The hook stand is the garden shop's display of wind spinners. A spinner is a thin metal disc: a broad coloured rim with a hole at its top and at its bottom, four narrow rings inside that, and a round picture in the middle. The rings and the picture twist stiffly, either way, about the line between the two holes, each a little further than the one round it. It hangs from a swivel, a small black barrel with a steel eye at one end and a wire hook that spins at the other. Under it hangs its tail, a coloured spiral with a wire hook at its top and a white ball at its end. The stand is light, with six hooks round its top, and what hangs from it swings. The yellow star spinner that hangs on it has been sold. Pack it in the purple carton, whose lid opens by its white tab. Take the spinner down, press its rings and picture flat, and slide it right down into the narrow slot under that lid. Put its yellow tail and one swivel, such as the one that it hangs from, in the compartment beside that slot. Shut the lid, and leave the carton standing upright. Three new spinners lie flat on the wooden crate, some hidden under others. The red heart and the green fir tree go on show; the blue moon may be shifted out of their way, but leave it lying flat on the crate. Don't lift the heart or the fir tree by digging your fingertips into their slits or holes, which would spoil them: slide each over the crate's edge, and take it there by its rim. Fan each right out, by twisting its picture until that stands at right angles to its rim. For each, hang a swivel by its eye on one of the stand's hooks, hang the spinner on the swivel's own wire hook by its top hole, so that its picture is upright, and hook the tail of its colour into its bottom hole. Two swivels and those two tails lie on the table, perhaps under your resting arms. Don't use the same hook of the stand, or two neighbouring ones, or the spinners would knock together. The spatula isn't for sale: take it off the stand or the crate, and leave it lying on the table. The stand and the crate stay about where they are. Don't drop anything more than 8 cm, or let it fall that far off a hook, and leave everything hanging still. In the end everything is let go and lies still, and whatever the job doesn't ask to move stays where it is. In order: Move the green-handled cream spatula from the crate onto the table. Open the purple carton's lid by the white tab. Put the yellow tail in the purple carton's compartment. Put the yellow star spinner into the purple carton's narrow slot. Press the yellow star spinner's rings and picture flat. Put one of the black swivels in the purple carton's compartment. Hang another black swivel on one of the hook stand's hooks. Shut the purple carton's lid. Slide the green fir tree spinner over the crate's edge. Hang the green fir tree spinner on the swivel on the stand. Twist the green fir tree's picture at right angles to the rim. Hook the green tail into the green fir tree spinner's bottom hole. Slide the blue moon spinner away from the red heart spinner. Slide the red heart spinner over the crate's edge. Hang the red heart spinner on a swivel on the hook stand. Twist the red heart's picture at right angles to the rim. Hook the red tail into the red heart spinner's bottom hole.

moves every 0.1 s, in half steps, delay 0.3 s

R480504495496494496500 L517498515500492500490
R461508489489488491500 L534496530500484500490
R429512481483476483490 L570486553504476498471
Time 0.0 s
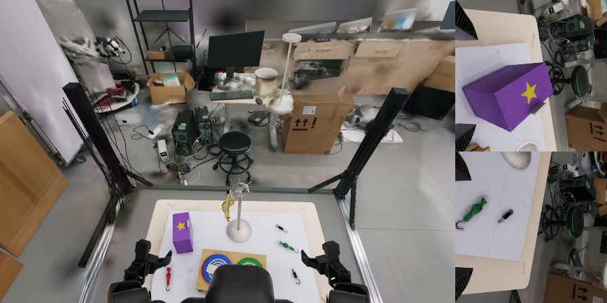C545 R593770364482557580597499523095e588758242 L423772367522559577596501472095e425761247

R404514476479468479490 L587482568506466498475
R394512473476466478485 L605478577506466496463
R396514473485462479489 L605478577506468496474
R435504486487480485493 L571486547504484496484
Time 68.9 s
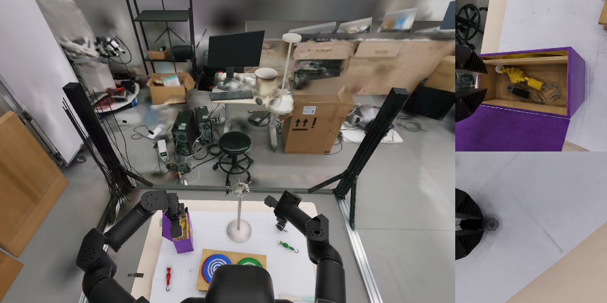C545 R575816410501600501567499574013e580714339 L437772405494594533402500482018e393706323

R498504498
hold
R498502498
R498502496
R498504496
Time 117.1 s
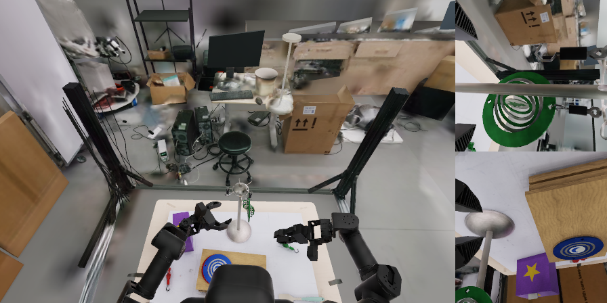C545 R557782379421560512442421519030e619724307 L502758405583525551552501415095e414756298

R526516504516458471500e494450534
R522520501516458471500e500450526
R536530498516458467500
R534530498516458469500
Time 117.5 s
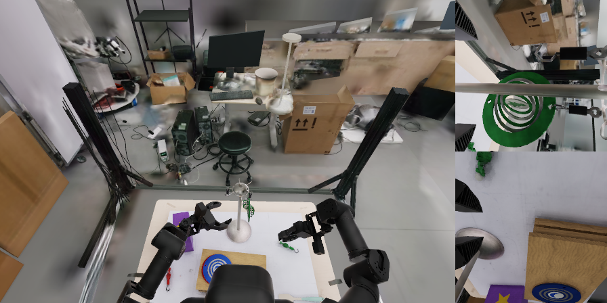C545 R564787381434575499426434490030e613719318 L502758405583525551552501415095e414756298

R528526498516458471500
R528526496516458469500
R530528498516460469500e503472508
R530528498514460471500e502472506
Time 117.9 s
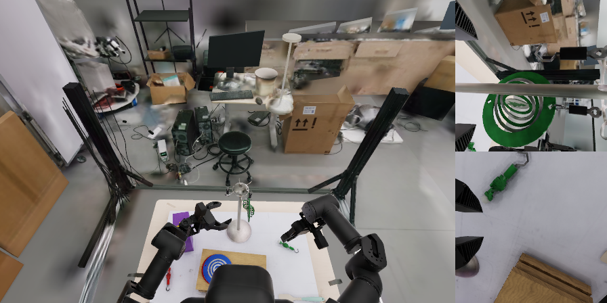C545 R570793381454588492421455459030e612712322 L502758405583525551552501415095e414756298

R538528497514458469500
R534528496514458469500
R530528496516460471500
R524522496513468477500
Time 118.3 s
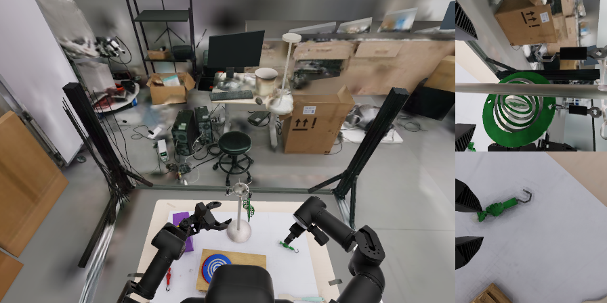C545 R576799382478597492430478432030e612707324 L502758405583525551552501415095e414756298

R518516495507476484500
R510508499503488492500
R504504498
hold
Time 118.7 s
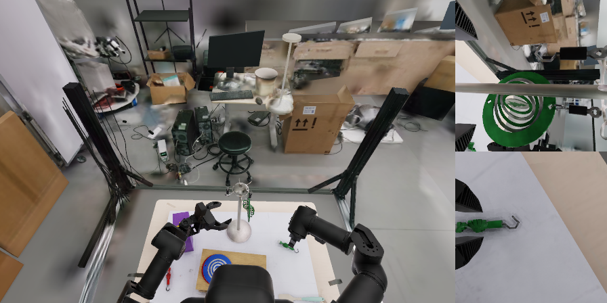C545 R582804382498600499448498415030e613706323 L502758405583525551552501415095e414756298

hold
R502508498
R502518498500498500500
R504534494500496500500
R503544492
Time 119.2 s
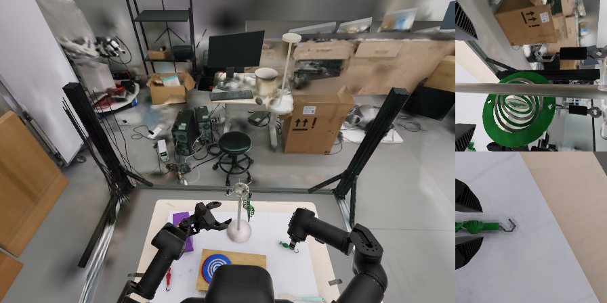C545 R582805382500600500450500413030e613706323 L502758405583525551552501415095e414756298

R501544492498498498500
R502536496
R500526498500498500496
R502518498
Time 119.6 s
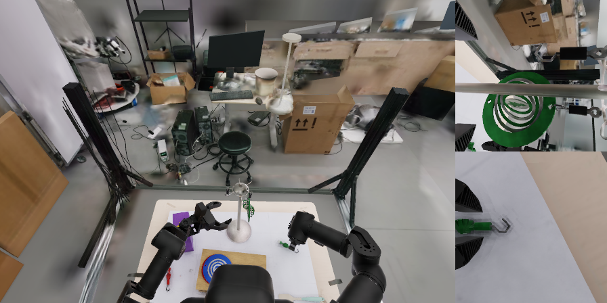C545 R583811381500600500452500412030e613708323 L502758405583525551552501415095e414756298

R502510498500500500495
R500506500
R500504500500500500490
R500504500500500500491
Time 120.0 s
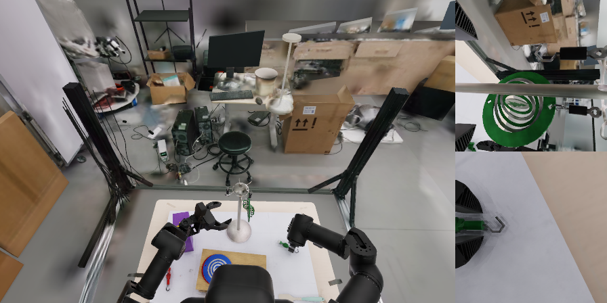C545 R583816381500600500453500412027e611711323 L502758405583525551552501415095e414756298

R500504500500500500477
R500502500500500500481
R500502498500500500489
R500502498500500500489
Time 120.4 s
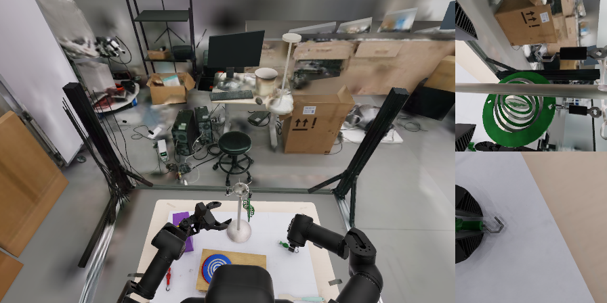C545 R583816381500600500453500412016e611711323 L502758405583525551552501415095e414756298

R500502498500500500489
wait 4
R500484498 L492510497498500502500
R500466498 L484520493496500506500
R498442502498504504490 L469540486493500513500
R494428502497508508490 L461548483491500515500
R484440503491520521490 L457554481491500515500
